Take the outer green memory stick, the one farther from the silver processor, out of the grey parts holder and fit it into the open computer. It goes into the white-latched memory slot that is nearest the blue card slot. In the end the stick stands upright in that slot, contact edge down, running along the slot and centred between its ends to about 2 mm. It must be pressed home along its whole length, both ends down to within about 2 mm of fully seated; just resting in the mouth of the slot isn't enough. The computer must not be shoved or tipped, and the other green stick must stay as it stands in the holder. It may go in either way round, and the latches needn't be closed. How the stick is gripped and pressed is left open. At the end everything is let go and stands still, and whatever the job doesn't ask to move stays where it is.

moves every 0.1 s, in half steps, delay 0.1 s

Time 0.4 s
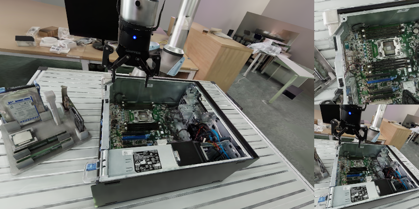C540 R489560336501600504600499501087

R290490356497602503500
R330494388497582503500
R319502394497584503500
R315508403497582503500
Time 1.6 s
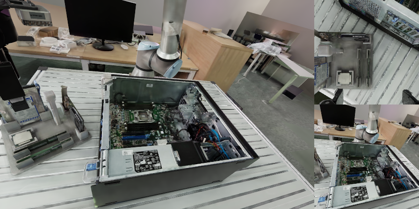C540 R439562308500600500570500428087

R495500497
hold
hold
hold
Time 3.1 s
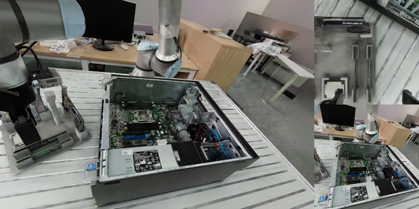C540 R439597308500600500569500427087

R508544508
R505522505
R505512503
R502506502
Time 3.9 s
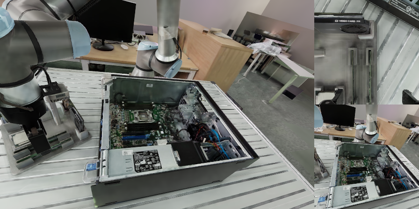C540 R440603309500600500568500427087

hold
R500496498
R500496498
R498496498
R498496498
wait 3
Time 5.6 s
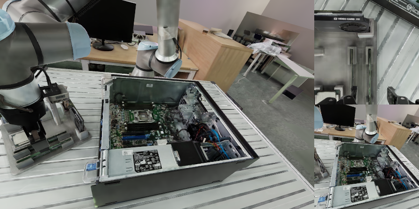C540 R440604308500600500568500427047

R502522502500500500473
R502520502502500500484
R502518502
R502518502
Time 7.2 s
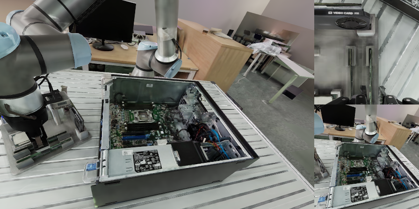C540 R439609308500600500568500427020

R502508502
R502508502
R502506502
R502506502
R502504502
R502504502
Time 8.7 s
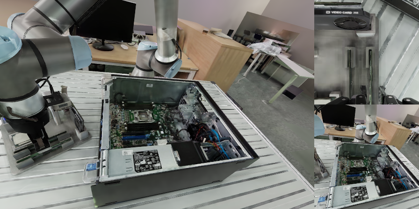C540 R440611309500600500568500427020

R496514501
R496512501
R496512501
R498510500
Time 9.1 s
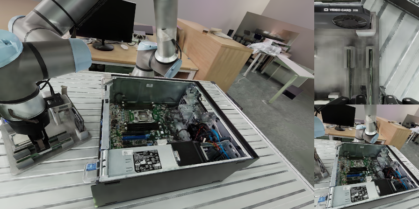C540 R440613309500600500568500427020

R498510500
R498510500
R498510500
R498508502
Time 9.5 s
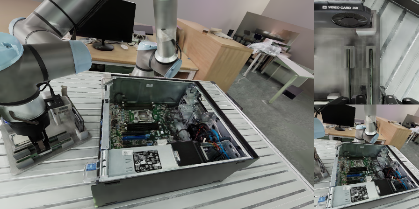C540 R440614309500600500568500427020

R498508502
R498508502
R498508500
R498510500
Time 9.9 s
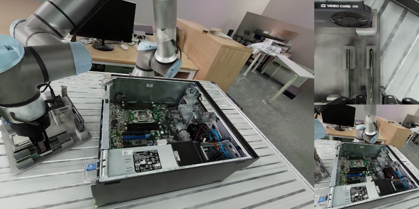C540 R439615309500600500568500427020

R498510500
R500510500
R500506500
R500504500
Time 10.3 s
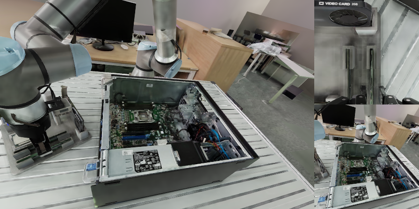C540 R439616309500600500568500427020

hold
hold
hold
R498500500500498500480
R498500500500498500480
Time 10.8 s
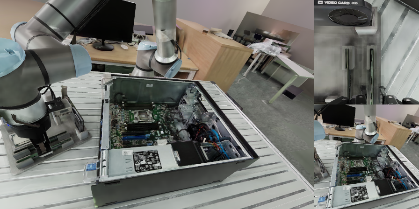C540 R439616309500600500568500427020

R498500500500498500480
hold
R500500500500500500492
hold
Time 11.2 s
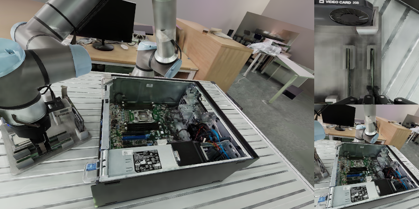C540 R439616309500600500569500428002

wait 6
R500488500
R500476500
R500464500
R500452498
R498456498
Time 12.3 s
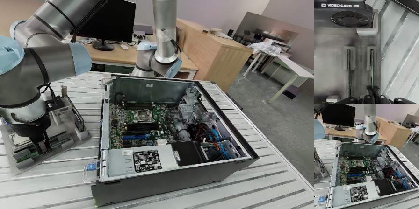C540 R440614309500600501569500427002

R498466498
R500478498
R500486498
R500490498
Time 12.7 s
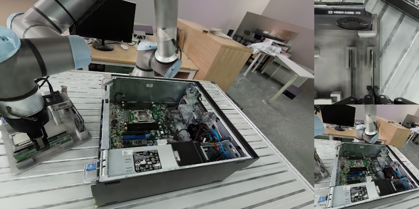C540 R440610309500600501569500427002

R500492498
R500496498
hold
hold
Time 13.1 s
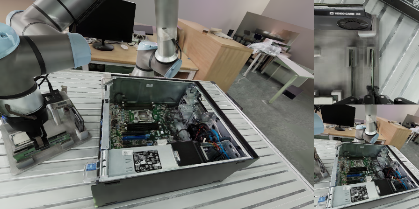C540 R439609309500600500569500427002

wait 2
R497482497
R492426490
R486350485
R489272486
R492300490
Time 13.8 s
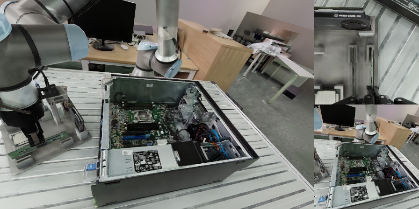C540 R438599307500600500569500427002

R500268502
R509270514
R514296519
R512350518
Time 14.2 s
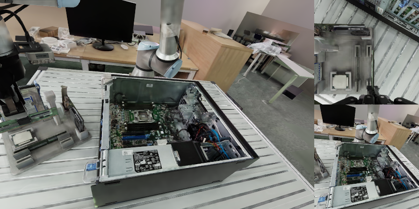C540 R438571307500600500569500427002

R509406512
R506450509
R503476503
R502488502
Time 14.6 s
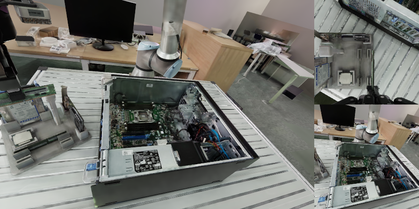C540 R439560309500600500569500427002

R500494502
hold
hold
hold
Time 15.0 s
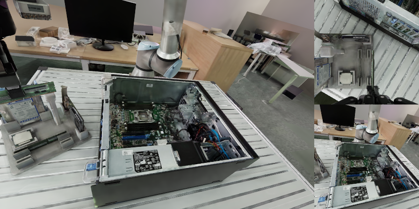C540 R439559309500600500569500427002

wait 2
R508502500500502500499
R534498505500506500499
R572494511500512500499
R618490523500520500499
R660486537500528500499
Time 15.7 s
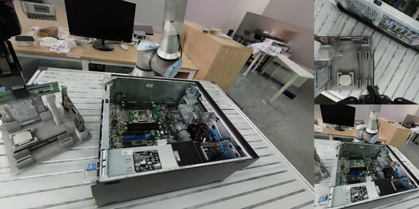C540 R444558310500600500566500425002

R694486552500534500499
R720488571500540500499
R734494588500544500499
R738500604500546500499
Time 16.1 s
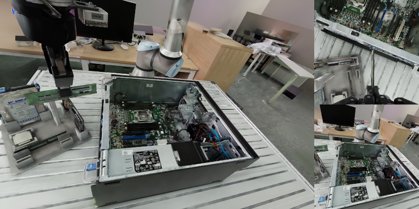C540 R468556316500600500555500416002

R730506617500548500499
R716512625500546500499
R693516626500544500499
R665520617500538500499
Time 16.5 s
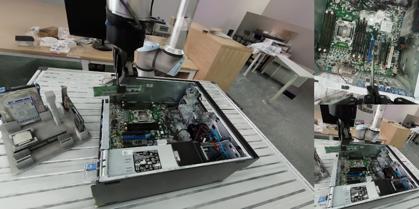C540 R495557330500600500537500407002

R631520602500532500499
R595516578500524500499
R561512552500514500499
R535508531500508498499
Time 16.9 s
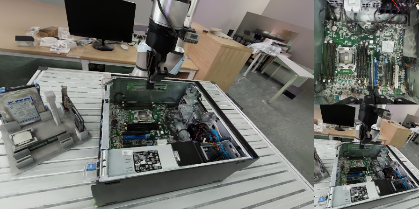C540 R510559341500600500525500403002

R518506517
R510504508
R505504503
R502502502
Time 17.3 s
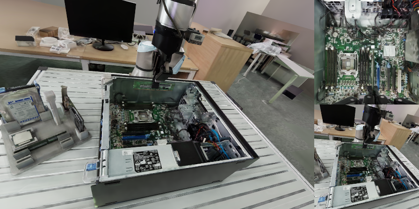C540 R512559343500600500524500403002

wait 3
R499514496
R497548488
R496598482
R493650479
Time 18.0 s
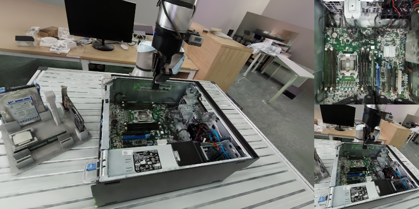C540 R512564342500600500524500403002

R495692485
R497716497
R501716512500498502499
R503694522
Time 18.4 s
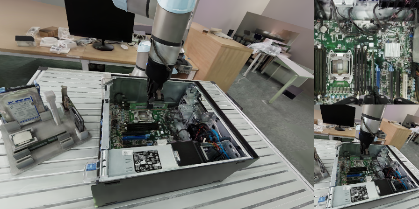C540 R512589341500600500524500403002

R504650526
R502598520
R503558514
R502530508
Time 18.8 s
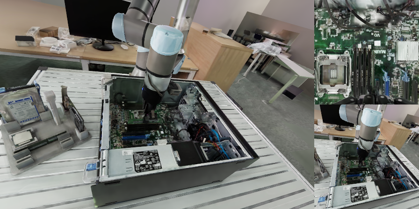C540 R512603343500600500524500403002

R501514504
R500506502
hold
hold
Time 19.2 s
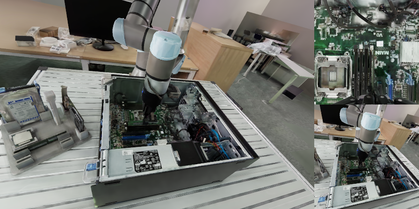C540 R513604344500600500524500403002

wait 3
R500502500
R500504500
R500506500
R500506500
R500508500
R500508500
R500508500
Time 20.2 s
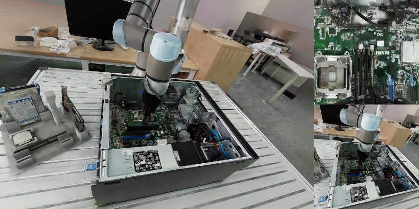C540 R513605344500600500524500403002

R500508500
R500508500
R500508500
R500508500
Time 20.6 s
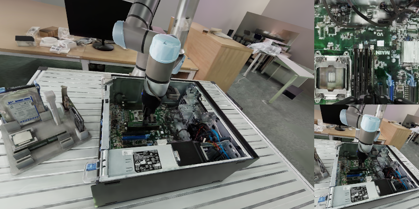C540 R513606344500600500524500403002

R500508500
R500506502
R500504502
hold
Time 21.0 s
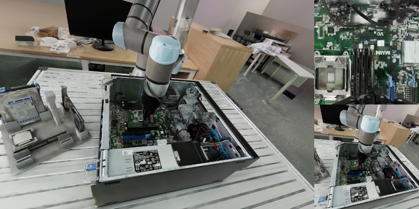C540 R513607344500600500524500403002

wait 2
R500502500
R500504500
R500506500
R500508500
R500508500
R500508500
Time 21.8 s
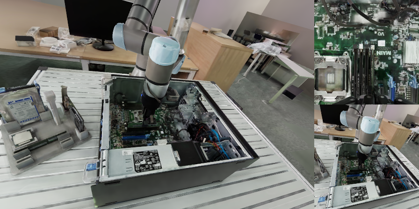C540 R513608344500600500524500403002

R500508498
R500508498
R500506500
R500506500
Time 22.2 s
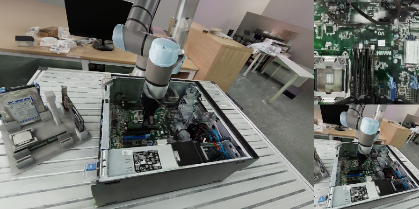C540 R513609344500600500524500403002

hold
hold
hold
hold
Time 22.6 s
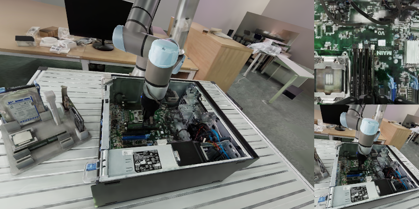C540 R513609344500600500524500403002

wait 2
R500502500
hold
R500504500
R500504500
R500504500
R500506500
R500506500
R500504500
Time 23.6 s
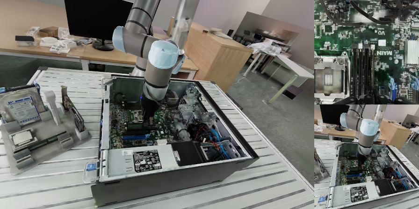C540 R513610344500600500524500403002

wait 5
R500502500
hold
R500504500
hold
hold
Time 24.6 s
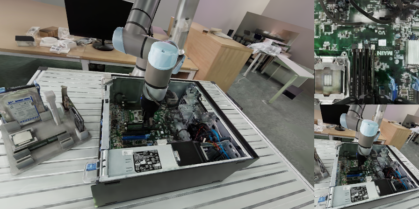C540 R513611344500600500524500403002

R500504500
hold
hold
hold
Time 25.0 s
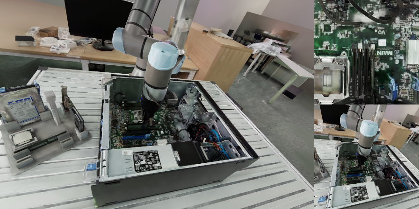C540 R513611344500600500524500403002

hold
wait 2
R500500502
R500500502502500500514
R500500502502500500512
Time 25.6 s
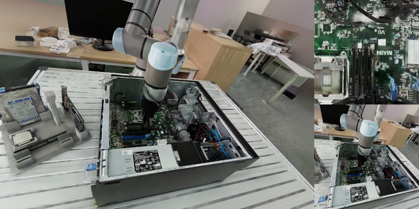C540 R513611343500600500524500403002

R500500502502500500512
R500500502500500500512
hold
hold
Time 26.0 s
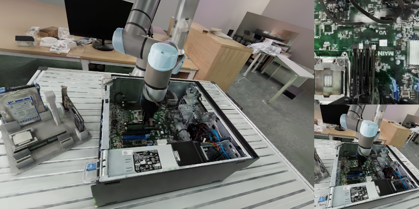C540 R513611344500600501524501403014

hold
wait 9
R495488495
R481452486
R462404478
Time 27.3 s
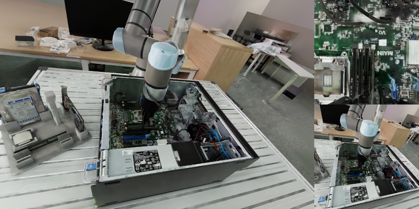C540 R512610344500600500524500403014

R445352473
R436318477
R438308489
R450336497
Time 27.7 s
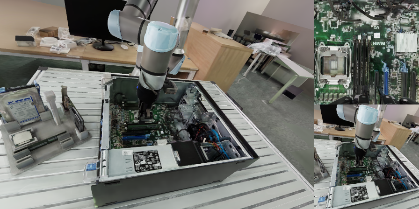C540 R505590341500600500524500403014

R466382501
R480428502
R488460503
R494480501
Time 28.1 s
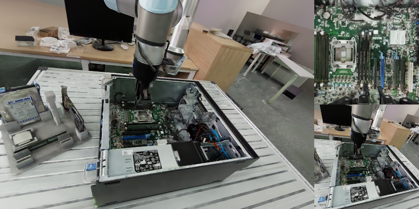C540 R502579341500600500524500403014

R496490499
R498494498
R498496498
hold
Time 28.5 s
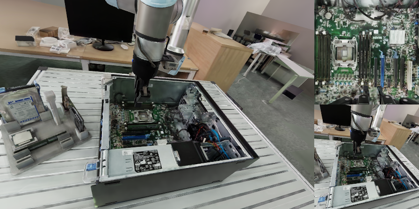C540 R502578341500600500524500403014

hold
hold
hold
hold
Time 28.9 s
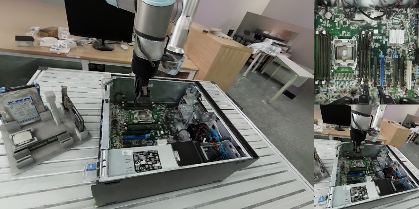C540 R502578341500600500524500403014

hold
hold
hold
hold
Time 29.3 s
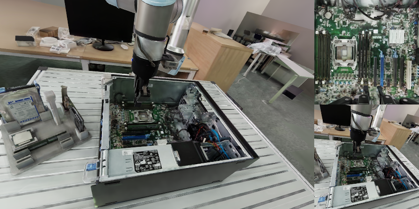C540 R502578341500600500524500403014

hold
hold
hold
hold
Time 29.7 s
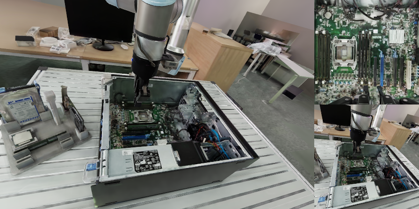C540 R502578341500600500524500403014

done
